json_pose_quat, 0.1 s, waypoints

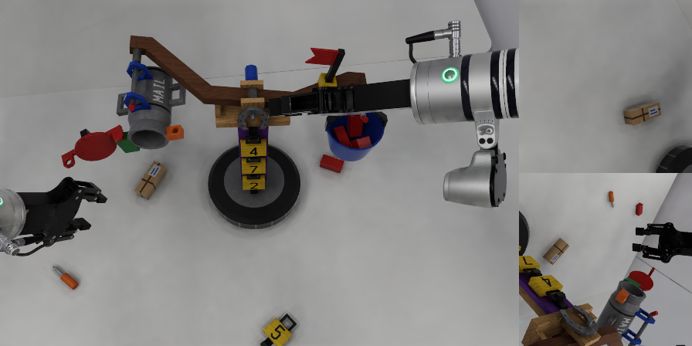R 397 -95 360, 33 81 -48, -41 58 70, 27. L 385 174 177, 36 -37 -85, 60 -61 52, 38. Camera 93 -28 799, 46 -5 -89, -11 -99 0
{"right": {"position": [0.397, -0.095, 0.360], "rotation": [0.248, -0.109, 0.855, 0.443], "gripper": 0.027}, "left": {"position": [0.385, 0.174, 0.177], "rotation": [0.250, 0.891, 0.365, 0.102], "gripper": 0.038}}

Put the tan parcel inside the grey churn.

{"right": {"position": [0.397, -0.095, 0.361], "rotation": [0.248, -0.110, 0.856, 0.439], "gripper": 0.026}, "left": {"position": [0.390, 0.176, 0.162], "rotation": [0.287, 0.791, 0.536, 0.070], "gripper": 0.039}}
